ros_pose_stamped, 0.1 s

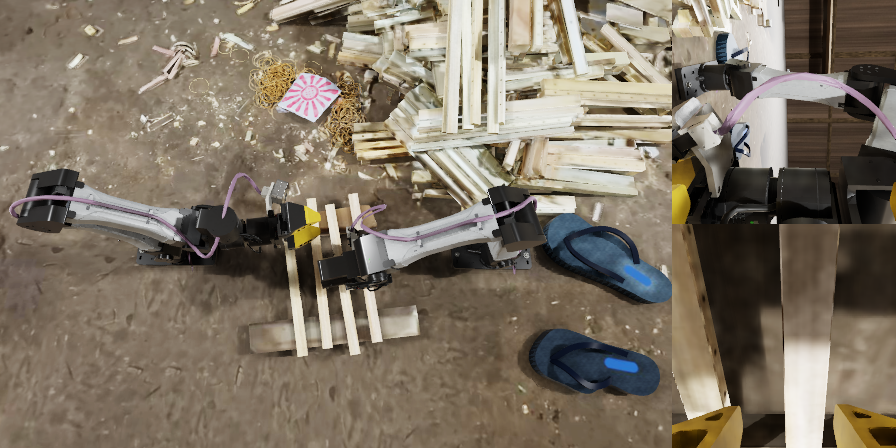R -71 -70 86, 1 -1 -100, 16 -99 1, 40. L 9 40 242, 15 -99 -4, 1 -4 100, 92. Camera -221 -3 1031, 28 0 -96, 1 -100 0
right_pose: {position: {x: -0.0713, y: -0.0705, z: 0.0856}, orientation: {x: 0.997, y: 0.079, z: 0.003, w: 0.004}}
right_gripper: {position: 0.0401}
left_pose: {position: {x: 0.0089, y: 0.0402, z: 0.2422}, orientation: {x: 0.718, y: 0.054, z: 0.050, w: 0.692}}
left_gripper: {position: 0.0921}

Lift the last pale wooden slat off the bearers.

right_pose: {position: {x: -0.0684, y: -0.0791, z: 0.0876}, orientation: {x: 0.997, y: 0.079, z: 0.008, w: 0.010}}
right_gripper: {position: 0.0406}
left_pose: {position: {x: 0.0086, y: 0.0401, z: 0.2423}, orientation: {x: 0.718, y: 0.054, z: 0.049, w: 0.693}}
left_gripper: {position: 0.0923}
